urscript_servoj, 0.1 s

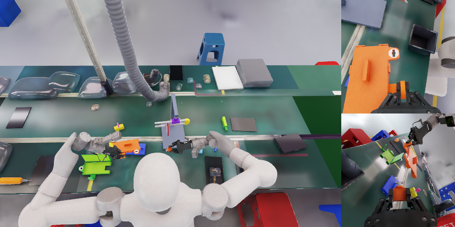R joints 74 62 -103 -94 23 -59 23, 336 -55 178, -14 98 -13, 61 19 77, 25. L joints -47 90 41 -115 -49 40 -77, 291 236 217, 0 -65 -76, -94 -25 21, 8. Camera -97 -16 1244, 55 -3 -84, -4 -100 2
servoj([1.2923, 1.0787, -1.7988, -1.6487, 0.4053, -1.0304, 0.4083]) # right
rq_move(164) # right
servoj([-0.8240, 1.5767, 0.7120, -2.0047, -0.8533, 0.6981, -1.3354]) # left
rq_move(226) # left

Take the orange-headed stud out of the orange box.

servoj([1.1575, 1.1632, -1.8592, -1.6316, 0.4910, -1.1210, 0.3146]) # right
rq_move(255) # right
rq_move(255) # left
